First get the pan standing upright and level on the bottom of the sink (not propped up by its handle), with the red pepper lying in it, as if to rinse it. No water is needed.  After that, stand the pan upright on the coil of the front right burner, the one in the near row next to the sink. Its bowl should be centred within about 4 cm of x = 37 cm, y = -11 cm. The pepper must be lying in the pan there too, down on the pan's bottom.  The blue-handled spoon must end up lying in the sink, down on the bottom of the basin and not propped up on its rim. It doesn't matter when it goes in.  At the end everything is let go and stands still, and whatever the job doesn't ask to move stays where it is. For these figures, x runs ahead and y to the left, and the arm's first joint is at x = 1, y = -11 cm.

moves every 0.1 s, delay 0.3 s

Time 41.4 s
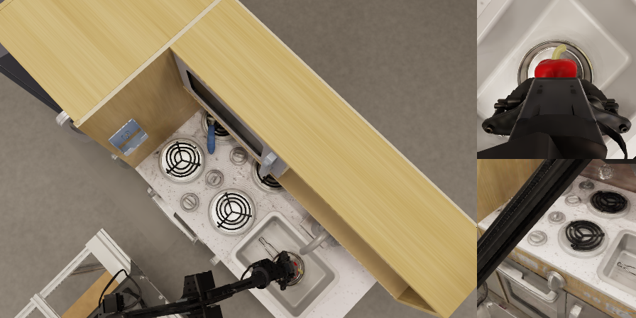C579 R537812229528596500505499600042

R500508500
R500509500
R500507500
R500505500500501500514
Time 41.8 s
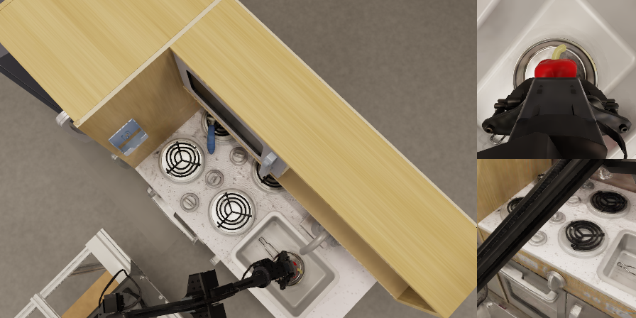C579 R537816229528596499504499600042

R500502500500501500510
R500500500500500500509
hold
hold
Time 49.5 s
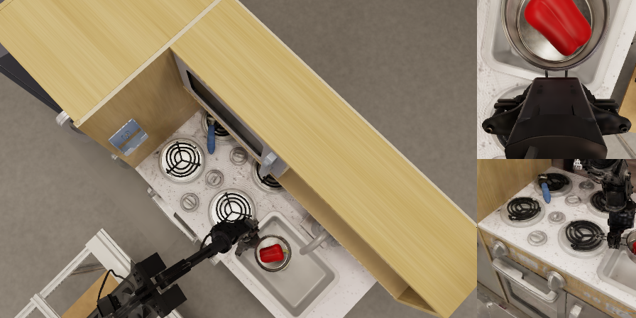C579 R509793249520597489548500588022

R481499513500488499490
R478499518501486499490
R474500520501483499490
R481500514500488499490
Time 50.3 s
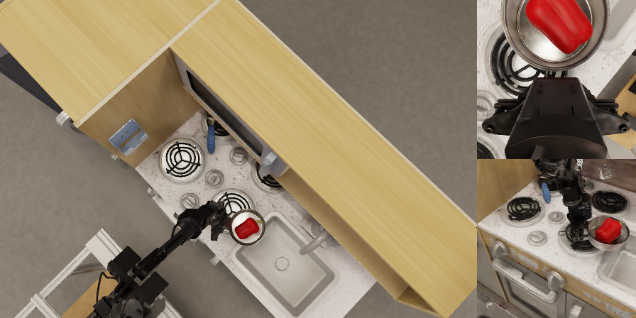C579 R492794259522597496517500599022

R487506511501491499490
R489507508500493499490
R491507506500495499490
R492506506500496500490
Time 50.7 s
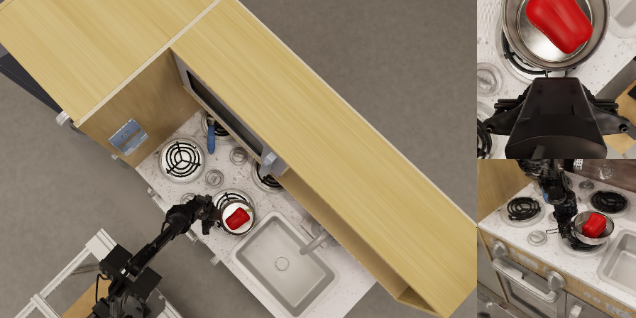C579 R485794264523597500505499600022

R494506505500496500490
R496508503
R497509503
R498509502
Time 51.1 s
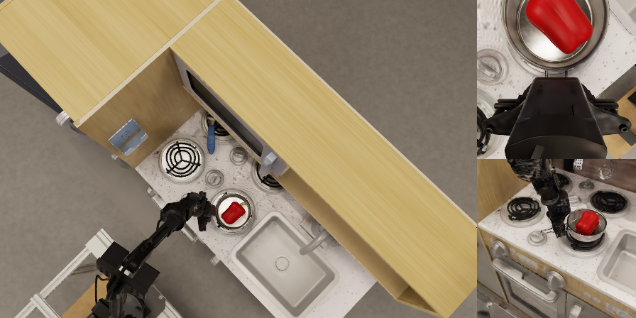C579 R482795266524597502498499600022

R498507502500499500519
R499504501500499500519
R500503502500499499516
R500503502
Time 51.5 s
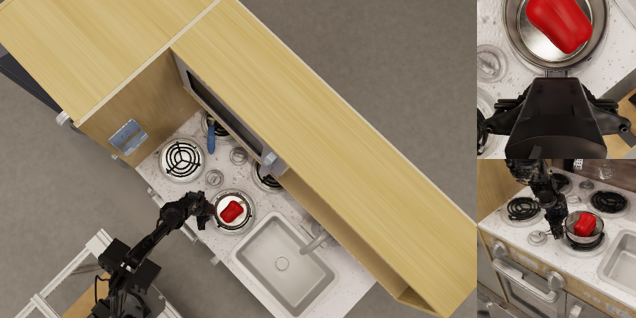C579 R481798267524597502496499600023

R499502501
R499503501
R500502501
hold
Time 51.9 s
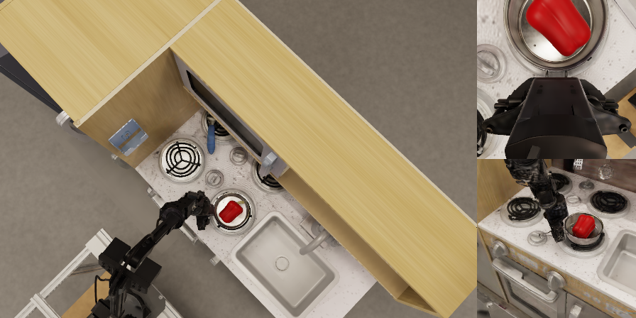C579 R481798267524597502496499600040

hold
hold
hold
R498486500
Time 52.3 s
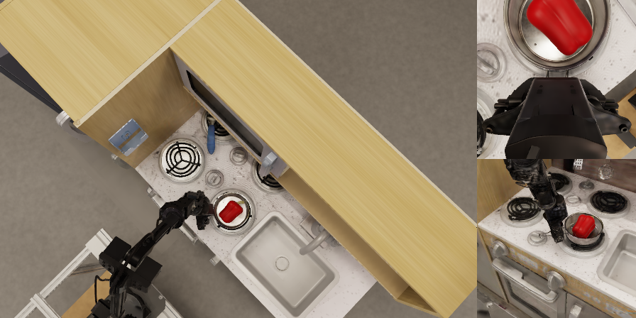C579 R481798267524597502496499600040

R495473500
R496473511502493500500
R497478522503486500500
R499489526501483500508
R500495528501481500508
R500498528501481500507
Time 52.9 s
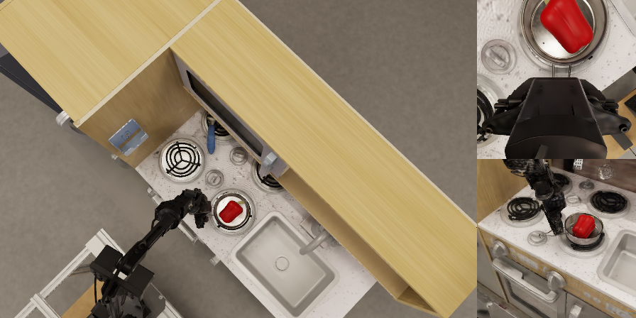C579 R480792269525597504487499599040

R500502526500482501500
R501501527500482501500
R500502526500482501500
R500502524500483501500
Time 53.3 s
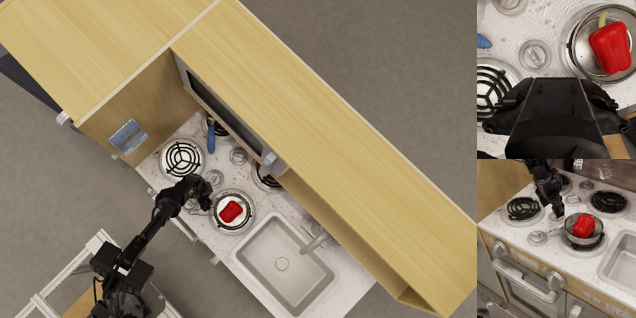C579 R481789281525596513460498591049

R500502520499486501500
R500502516500489501500
R499502513500491501500
R498501511500493501500
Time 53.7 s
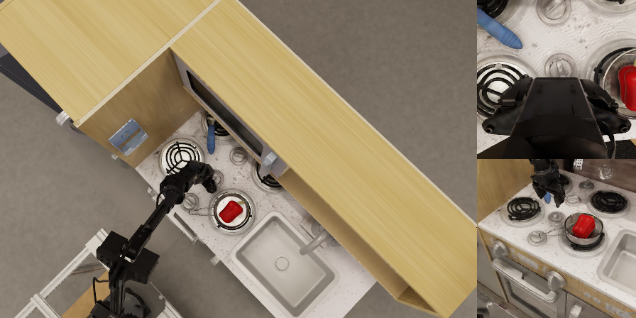C579 R482789291522596520437498578050

R498501509500495502500
R498502508500495502500
R499501508500495501500
R499502507499496501500
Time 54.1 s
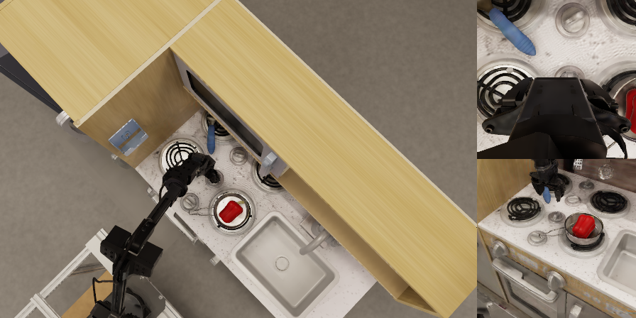C579 R482789296520595522427499569050

R498501507499496502500
R497501504500498502500
R497501501
R498500500
